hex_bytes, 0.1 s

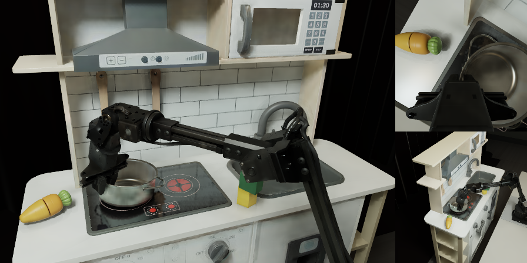R -168 338 526, -25 95 20, 62 0 79, 7. Camera 451, 1 39 92, 100 -3 0

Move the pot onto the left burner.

7FB8067FF7EC7F580079C
